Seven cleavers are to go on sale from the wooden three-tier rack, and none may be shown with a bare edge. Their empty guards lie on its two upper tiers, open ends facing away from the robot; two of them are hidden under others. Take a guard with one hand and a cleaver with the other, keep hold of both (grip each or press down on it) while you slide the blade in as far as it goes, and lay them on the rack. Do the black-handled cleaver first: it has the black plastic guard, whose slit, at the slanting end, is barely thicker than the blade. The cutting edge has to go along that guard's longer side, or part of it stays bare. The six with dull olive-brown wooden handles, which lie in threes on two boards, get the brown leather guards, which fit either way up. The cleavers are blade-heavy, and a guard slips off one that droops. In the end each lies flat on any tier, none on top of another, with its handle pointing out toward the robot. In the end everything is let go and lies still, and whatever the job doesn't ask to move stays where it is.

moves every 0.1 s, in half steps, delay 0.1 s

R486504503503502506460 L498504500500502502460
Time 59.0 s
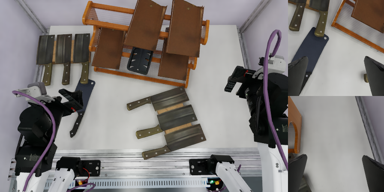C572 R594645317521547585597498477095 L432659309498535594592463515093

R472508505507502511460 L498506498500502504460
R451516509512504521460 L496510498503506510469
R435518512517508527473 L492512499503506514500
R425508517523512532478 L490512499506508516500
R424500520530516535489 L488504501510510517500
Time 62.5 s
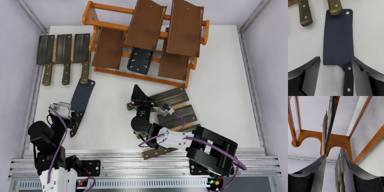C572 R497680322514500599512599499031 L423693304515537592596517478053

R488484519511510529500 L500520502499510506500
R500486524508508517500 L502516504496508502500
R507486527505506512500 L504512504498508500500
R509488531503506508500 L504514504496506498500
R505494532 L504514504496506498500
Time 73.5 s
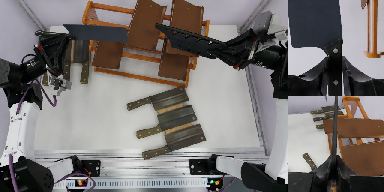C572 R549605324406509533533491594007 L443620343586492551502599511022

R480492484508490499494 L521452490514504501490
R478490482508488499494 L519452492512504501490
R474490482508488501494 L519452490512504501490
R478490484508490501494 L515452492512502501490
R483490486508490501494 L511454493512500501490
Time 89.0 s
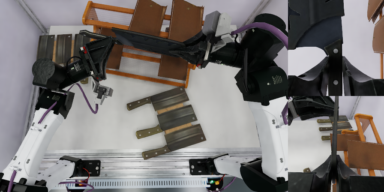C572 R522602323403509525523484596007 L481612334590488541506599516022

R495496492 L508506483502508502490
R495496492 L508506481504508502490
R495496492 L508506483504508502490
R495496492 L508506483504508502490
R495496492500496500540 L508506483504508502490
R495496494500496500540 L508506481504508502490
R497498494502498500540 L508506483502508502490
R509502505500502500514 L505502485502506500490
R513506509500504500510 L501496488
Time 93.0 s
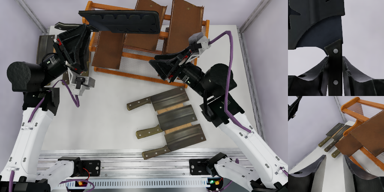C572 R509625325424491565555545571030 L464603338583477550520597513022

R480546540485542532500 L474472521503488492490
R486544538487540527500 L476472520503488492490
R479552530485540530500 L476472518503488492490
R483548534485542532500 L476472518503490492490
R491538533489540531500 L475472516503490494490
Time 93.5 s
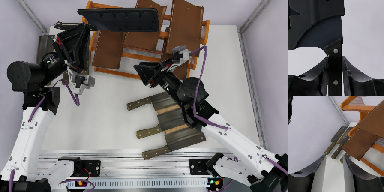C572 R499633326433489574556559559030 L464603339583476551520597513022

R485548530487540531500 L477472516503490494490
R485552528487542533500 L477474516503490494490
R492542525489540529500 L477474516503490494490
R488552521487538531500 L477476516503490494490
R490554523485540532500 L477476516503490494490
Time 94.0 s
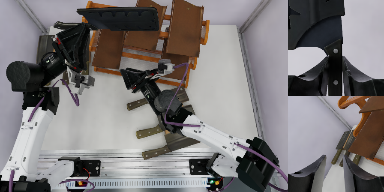C572 R487643325445486583551573546030 L463603339583476551521597513022

R498544524487538529500 L477476516503490494490
R492554521485538532500 L477476516503490494490
R490546521485540536500 L477476516503490494490
R498526524491538533500 L479478516503490494490
R490532521489538535500 L485484512501492494490
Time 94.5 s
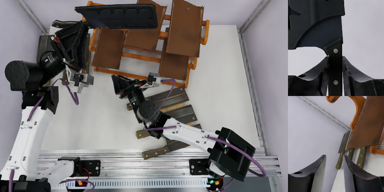C572 R476657324461488591543585530030 L462601340581474553522597514022

R492536521488540537500 L493492507
R500524522491536533500 L496496502
R496542518489538533500
R496548520487540535500
R490552525486544544500
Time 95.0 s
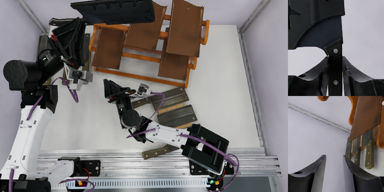C572 R469664323475487596530593520030 L461600341580473554523596514022

R488564523484544542500
R497564526484542540500
R505558532486542538500
R514548543489538529500
R517546551490534521500
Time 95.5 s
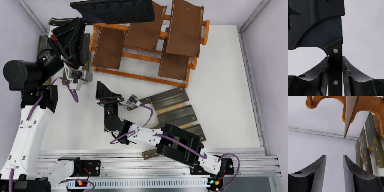C572 R459674324497490599502600510030 L461600341580473554523596515022

R523538554491526507500
R530530557492520499500
R534524557493516491500
R534520557495514488500
R532522555495514486500
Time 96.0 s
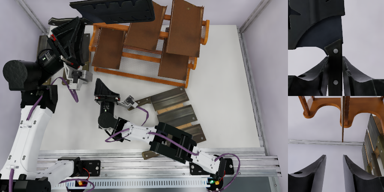C572 R458676327503492600493599508030 L461600341579473554523596515022

R527526550494510484500
R523528546494508484500
R523526546494508484500
R520524544494508484500
R520524538494506484500
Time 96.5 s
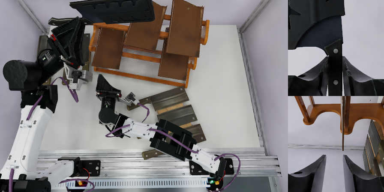C572 R460676332506492600492599508030 L461600341579473554523596515022

R519524532494506482500
R519524528494506482500
R519524528494506482500
R519524528494506484500
R519524528494506484500
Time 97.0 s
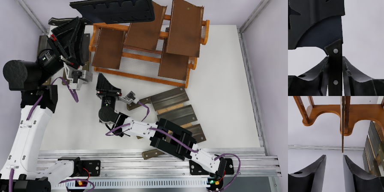C572 R460676333506492600492599508030 L461600341579473554523596515022

R519522528494506484500
R519522528494506484500
R519522528494506484500
R521522528494506484500
R521520528496506484500
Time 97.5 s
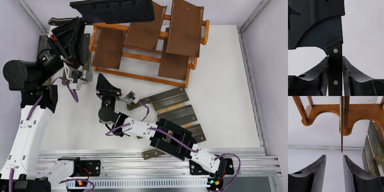C572 R460676333506493600493599508030 L461600341579473554523596515022

R521520528496506484500
R521520528496506484500
R528526541494508480500
R533530553494510477500
R541534566491512473500
R543538572491514469500
R536536585491512471500
R531532593493508473500
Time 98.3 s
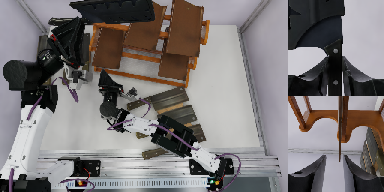C572 R463677339509493599496600507030 L461600341579473554523596515022

R525530590494506477500
R524530584492504477500
R522528564492504477494
R519526550492504479494
R518526536492504481471
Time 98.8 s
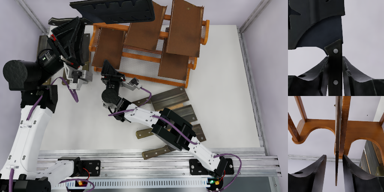C572 R465677351510493599498600507025 L461600341579473554523596515022

R517528528492504481474
R521530526492504483484
R521528526492506483494
R521528526492506483494
R520528524492506483495
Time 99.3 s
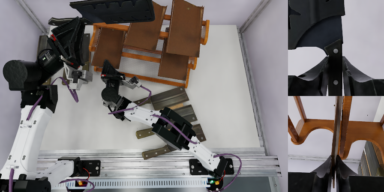C572 R464677351509493599499600507006 L461600341579473554523596515022

R523528526492506483495
R523528526492506483495
R522520524494506482495
R522510524496506482495
R519494512498506484495
R516478502500504484495
R512462479501504488495
R508448457499504490495
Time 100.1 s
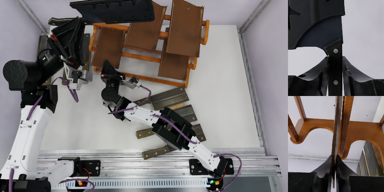C572 R463677351509493599502600507006 L461600341579473554523596515022

R512440441499504492495 L500502498
R520430434499506494495 L500502496
R530428441499506494495 L499504492498496498490
R533430449500506496495 L499506488498496498490
R538442454500506496495 L498508484496494496490
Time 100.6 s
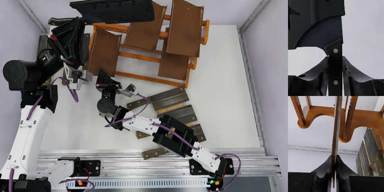C572 R460673338505494600503600506006 L460600341579472555523596515022

R538450458500506496495 L500510476493494495490
R538460462499506494495 L501514472491492495490
R541464466499508492495 L501522472489492493490
R541462470499506492495 L503528474487492493490
R541462472501506492495 L506534475485492493490
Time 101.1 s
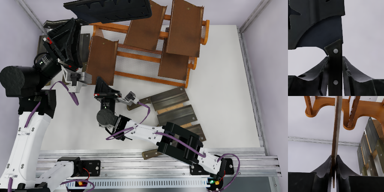C572 R459670327500494600504600506006 L458597338575470559525595516022

R542462476501504490495 L506538477485492493490
R542462480501506490495 L504536476485492493490
R543466484501504488495 L504536476485492493490
R541468486501504486495 L501534474485492493490
R541468486501504486495 L503536474485492491490
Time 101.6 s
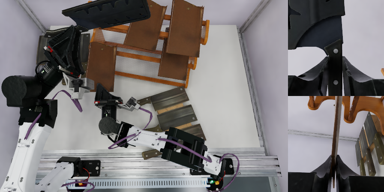C572 R460669319496494600508599506006 L458599333570470564528595513022

R539468488501504486495 L503538474485492491490
R539466488500502484495 L503538474485492491490
R539466490502502484495 L503538474485492491490
R539466492502500484495 L501538474485492491490
R535468493502498482495 L501540474485492491490
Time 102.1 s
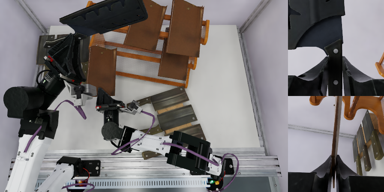C572 R462668314493494600513599507006 L457601328564470570532594511022

R531468493502496482495 L501540474485492491490
R529466493504496482495 L501540474485494491490
R529468493504494480495 L501540474485494491490
R530472495504494480495 L501540474485494491490
R530470497504494480495 L503540474485494491490
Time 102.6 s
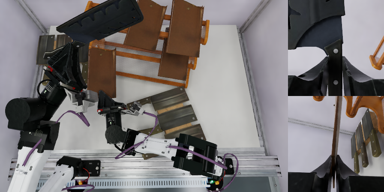C572 R464666311488494599519598508006 L456603324558471576537593508022

R530468499506494479495 L503540474487494491490
R530468499506494479495 L503540474487494491490
R530470501506494477495 L501542474487494491490
R530468503506494479495 L502540476487496491490
R531466505506494479495 L499540474487496491490
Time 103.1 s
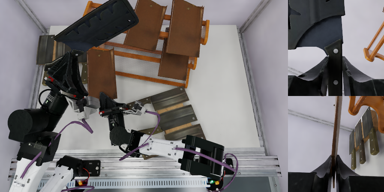C572 R465663309482493598525596512006 L454606318551472582541591505022

R533468507506494477495 L502540476489496491490
R533472509508494477495 L502540476489496491490
R535474513508494475495 L504540476489498491490
R538476516508494475495 L502538476487498491490
R538474520508494475495 L502538476489496491490
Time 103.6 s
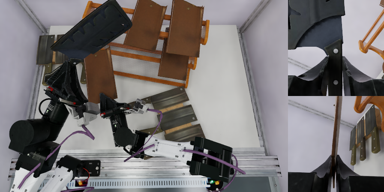C572 R466659307473491596531593517006 L452610313543475587547588503022

R542470522508496477495 L504538476489498491490
R545470526508496477495 L504542478489498491490
R545474524508496477495 L502542480487498493490
R542478522508496477495 L502542482489498493490
R540480522508498477495 L504538483489500493490
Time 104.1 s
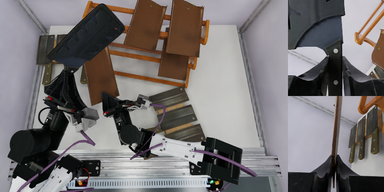C572 R469655307467490594536591522006 L450613309537477590551586501022

R540484522508498479495 L507536485491502495490
R540484522506500481495 L509534487493502495490
R542484522506500481495 L511532489494504497490
R542482522506500483495 L513534489494504497490
R540484520506502483495 L513528493496506496490
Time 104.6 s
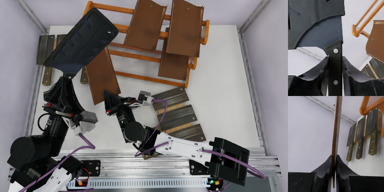C572 R470652308463490592540588526006 L448616306532480593555584499022

R538488520505504487495 L516524494498506498490
R534492519505504487495 L520520498498508500490
R532494519503506490495 L522518500500510500490
R534494519503506490495 L526516499500512500490
R534492521503508492495 L524514500500512500490
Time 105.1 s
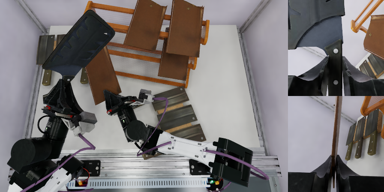C572 R471652308460490591542586527006 L446618305529482594556583499022

R536490521503508492495 L526514499500512502490
R536490521503508492495 L526514499502512502490
R536490521503508494495 L526512499502514502490
R536488521503508494495 L526510499502514502490
R536488521503508494495 L526510499502514502490
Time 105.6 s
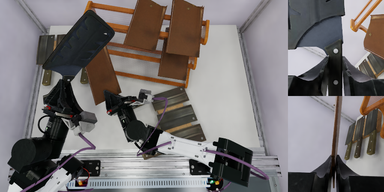C572 R471652308460491591543586527006 L446618305528482594556583499022

R536488521503508494495 L528510499502514502490
R536488521505508493495 L526510499504514500490
R536488521503508494495 L526508499504514500490
R532488519503506494495 L526508499504514500490
R523488514504506496495 L528508499504514500490
R521492510504504496495 L526508499504514502490
R521494512504504496495 L526508499504514502490
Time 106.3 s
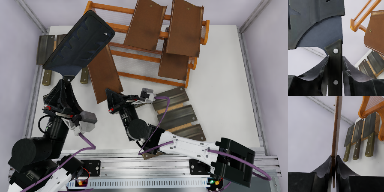C572 R473651309461490592544586527006 L446618305529483594556583498022

R521494512502504496495 L526508499504514500490
R521492512502504496495 L528508499504514502490
R521492512502506496495 L528508499504514502490
R521492512502506498495 L526508499504514502490
R521490512502506498495 L526508499504514502490
R521490512502506498495 L526508499504514500490
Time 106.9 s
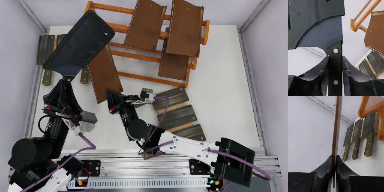C572 R473652309461491592544585527006 L446618305529483594556583498022

R521490512502506498495 L528508499504514502490
R521490512502506498495 L526508499504514502490
R527486513505502493495 L523516492500512498490
R532480515507500491495 L519522486498508496490
R532478515507496487495 L514530481495506494490
R525478510507492487495 L512536479493504493490
R519486506506490483495 L506542481491502493490
R517492504506488481495 L505544485489500493490
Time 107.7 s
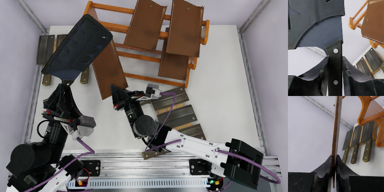C572 R478646312460489591547583531006 L445620301526483595559580498022

R517496504506488481495 L503544486489500493490
R518496504506488481495 L507548487487500495490
R518494504508488481495 L507552487487502495490
R518492504508488483495 L507552487488502497490
R518492504508488483495 L505550487488500497490
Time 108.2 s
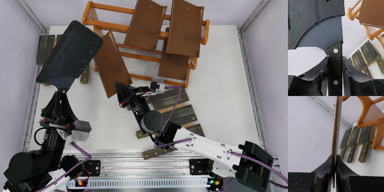C572 R482643313455489588551578536006 L441624297521486597564577498022

R518492504508488483495 L507550487488500497490
R518492504506488483495 L509552489488502497490
R518492504506488483495 L507554489488502497490
R518492504506488483495 L505554491488500497490
R518492504508488483495 L507554491488500497490
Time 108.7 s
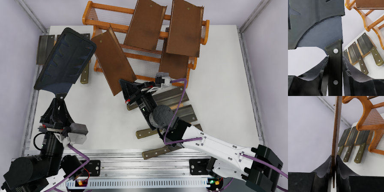C572 R487640315448489585554572543006 L437629294514491599568573497022

R520492504508488483495 L509556491486502499490
R520492504508486483495 L509558491486502501490
R520492504508486483495 L507558491486502501490
R520490504509486485495 L509560491486500501490
R518490502509486485495 L511562493486500503490
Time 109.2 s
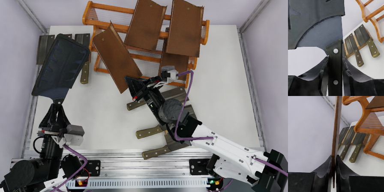C572 R491637316443490582557567548006 L435633291510496599571570496022

R518488500509486485495 L512564495486500503490
R518486500509488485495 L510564495486500503490
R520482502509488487495 L508564495486500503490
R520478504511488487495 L512564495486500505490
R522472504511488489495 L516566496486502505490
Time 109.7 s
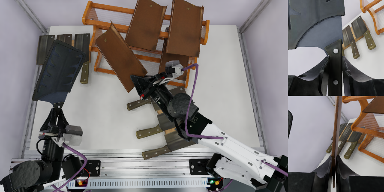C572 R496636317437493577559560554006 L432639289505501600574567496022

R520468504511486489495 L518570496485502508490
R520462502513486491495 L516572498485500508490
R520456502513486491495 L516572498485500508490
R522454502513486493495 L518574498485500510490
R522454502513486493495 L522576500485500512490
